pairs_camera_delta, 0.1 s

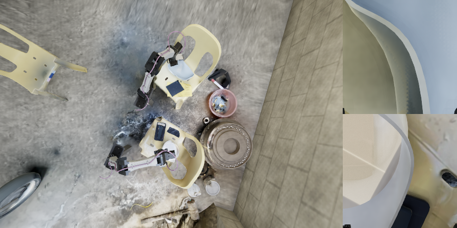R -79 316 1287, -5 10 99, -98 19 -7, 54. L 10 -474 1450, 1 2 100, 31 95 -3, 59. Camera 1494, 0 -5 -100

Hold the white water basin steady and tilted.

R: position x=-1 y=+13 z=+14 rotation rx=+0.1 ry=+0.0 rz=-0.2 grip=+1 | L: position x=-2 y=+4 z=-48 rotation rx=+0.2 ry=+0.6 rz=+0.8 grip=+1
